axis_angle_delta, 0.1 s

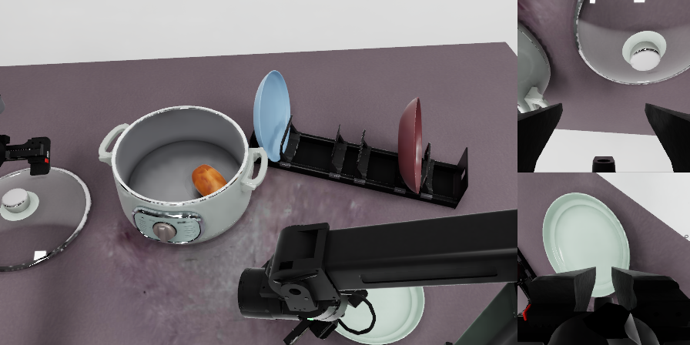R 128 -158 91, 31 -37 -88, -48 73 -48, 19. L 379 365 165, 48 -10 -87, 4 100 -9, 93. Camera -165 -5 753, 65 -5 -76, -7 -100 1

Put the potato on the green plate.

right position: 2.2 -2.7 1.7; rotation: 0.88 0.43 -0.19 13.9; gripper: 2.0
left position: -0.4 -6.2 1.9; rotation: -0.50 0.76 0.42 11.6; gripper: 9.3
